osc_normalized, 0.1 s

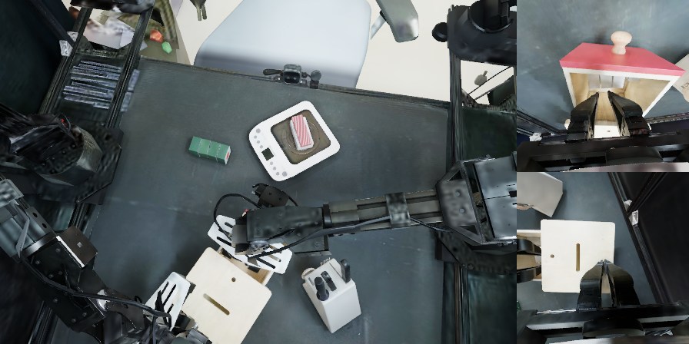R 292 -105 121, 17 46 -87, 93 -36 0, 0. L 156 -41 62, 15 -10 -98, 29 95 -5, 15. Camera 178 -6 745, -29 -4 -96, -16 99 0

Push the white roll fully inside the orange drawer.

[0.004, -0.001, 0.004, 0.000, 0.000, 0.000, 1.00, -0.008, 0.001, 0.000, 0.008, 0.016, -0.017, 0.52]
